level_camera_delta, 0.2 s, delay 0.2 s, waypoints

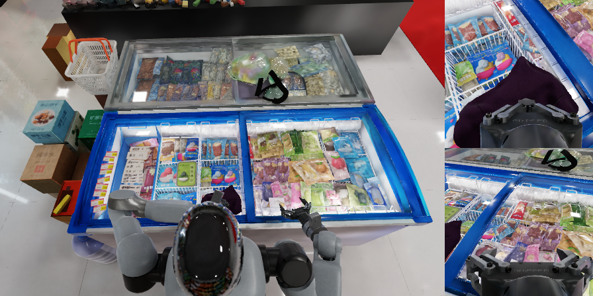R 303 1117 399, -23 57 79, 95 -2 30, 102. L -6 1220 438, 24 84 48, 90 -1 -44, 0. Camera 1480, -1 85 53, 100 2 0

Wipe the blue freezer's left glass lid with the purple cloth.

L443505496500492501500
